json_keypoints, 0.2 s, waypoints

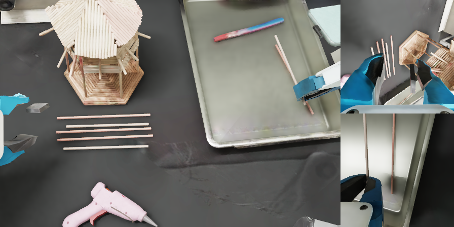R 287 -365 60, 25 16 -96, 16 -98 -12, 3. L 266 143 128, 48 -38 -79, 82 -11 56, 28. Camera 5 32 697, 39 -18 -90, -19 -98 11
{"right": {"points": [257.1, -383.8, 174.3, 284.7, -353.7, 60.9, 288.5, -376.6, 58.1]}, "left": {"points": [208.0, 188.4, 222.4, 285.6, 140.4, 141.0, 246.1, 145.7, 114.3]}}

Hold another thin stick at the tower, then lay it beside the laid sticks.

{"right": {"points": [251.5, -347.9, 192.9, 279.2, -322.3, 78.6, 284.8, -341.6, 77.4]}, "left": {"points": [207.9, 188.3, 222.4, 285.5, 140.4, 140.8, 246.2, 145.7, 114.3]}}
